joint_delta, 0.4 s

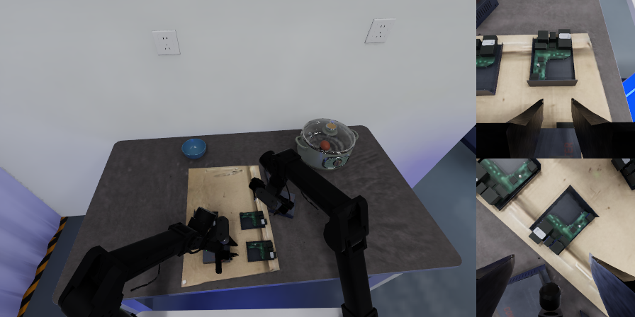R joints 25 124 115 -77 -13 -112, 384 -94 91, -9 23 -97, 70 70 11, 86. L joints -32 92 48 -17 33 48, 242 30 47, -1 -70 -72, -100 0 1, 31. Camera -43 28 837, 67 -3 -74, -6 -100 -1

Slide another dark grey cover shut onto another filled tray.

R450554606412550334501 L500503501509496497499
